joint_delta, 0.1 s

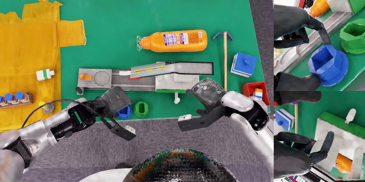R joints -14 -35 29 -116 43 50 4, 314 -193 133, -1 17 -99, 84 54 9, 54, tips 25 112 133, 35 139 156, 23 95 76, -2 102 77, -25 106 74. L joints -33 21 -68 -85 -53 -26 2, 310 65 26, 0 -1 -100, -66 75 -1, 47, tips 48 -120 120, 49 -143 150, 20 -97 66, 0 -104 68, -17 -108 66. Camera 145 9 985, 24 0 -97, -1 -100 0

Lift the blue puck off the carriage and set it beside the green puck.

R500500500500500500500498t500500500i500501500m500500500r500500500 L502495497521493519497495t500500500r500500500
